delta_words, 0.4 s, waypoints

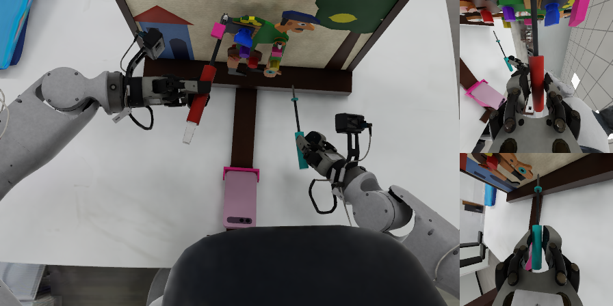R 167 935 190, -51 52 68, 77 63 10, 20. L -48 763 252, 99 8 7, 8 -100 -3, 26. Camera 1072, 0 99 17, 100 0 0

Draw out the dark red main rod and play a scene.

R right 58 down 26 near 15 cw 3 tipright 12 close 20 L right 0 close 26
